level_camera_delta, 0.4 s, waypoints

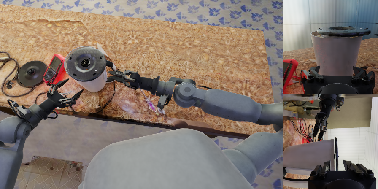R -120 629 336, -95 3 30, -3 -100 1, 36. L -298 713 331, 56 26 78, 81 0 -58, 89. Camera 842, 0 93 37, 100 0 0

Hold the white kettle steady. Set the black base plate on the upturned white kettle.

done
